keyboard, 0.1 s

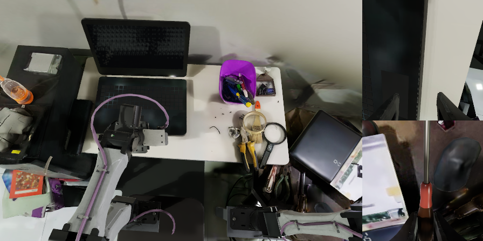R 647 863 -24, -1 100 1, -77 0 -64, 14. L -125 768 212, 13 93 33, 4 33 -94, 35. Camera 1003, 1 94 33, 100 -1 0

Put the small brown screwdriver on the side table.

R> d4 f3 s5 e1 x5
